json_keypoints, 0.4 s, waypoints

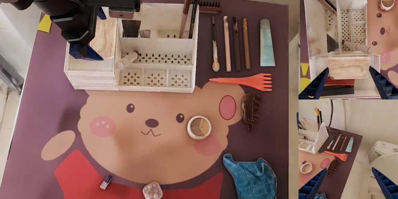R 339 -320 170, 78 20 -59, 27 -96 4, 101. L 504 94 127, -1 -33 -94, -100 3 0, 86. Camera 159 -6 802, 30 0 -95, 0 -100 0
{"right": {"points": [245.1, -343.2, 241.0, 322.9, -261.5, 168.0, 355.3, -378.0, 172.3]}, "left": {"points": [505.2, 134.0, 240.5, 451.0, 96.2, 127.2, 556.6, 92.6, 127.2]}}

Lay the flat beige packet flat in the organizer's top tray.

{"left": {"points": [504.8, 134.2, 234.6, 452.4, 96.2, 121.6, 553.4, 92.2, 121.3]}}
